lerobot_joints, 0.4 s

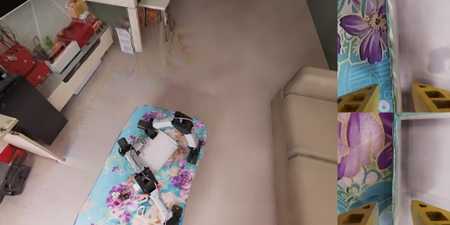R joints 3 108 69 -42 6 112, 370 -247 25, 17 -10 -98, -93 33 -19, 32. L joints -33 143 123 -56 17 76, 427 -81 21, 4 -37 -93, -93 33 -17, 33. Camera 32 241 1269, 19 -50 -84, -94 -35 0
{"right_j1.pos": 3.2, "right_j2.pos": 108.4, "right_j3.pos": 69.1, "right_j4.pos": -41.5, "right_j5.pos": 6.4, "right_j6.pos": 112.1, "right_grip.pos": 34, "left_j1.pos": -33.0, "left_j2.pos": 143.1, "left_j3.pos": 123.0, "left_j4.pos": -55.8, "left_j5.pos": 16.7, "left_j6.pos": 76.4, "left_grip.pos": 35}

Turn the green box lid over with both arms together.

{"right_j1.pos": 3.3, "right_j2.pos": 108.8, "right_j3.pos": 69.7, "right_j4.pos": -42.3, "right_j5.pos": 5.5, "right_j6.pos": 112.4, "right_grip.pos": 34, "left_j1.pos": -33.1, "left_j2.pos": 142.7, "left_j3.pos": 123.2, "left_j4.pos": -56.3, "left_j5.pos": 16.6, "left_j6.pos": 75.9, "left_grip.pos": 35}
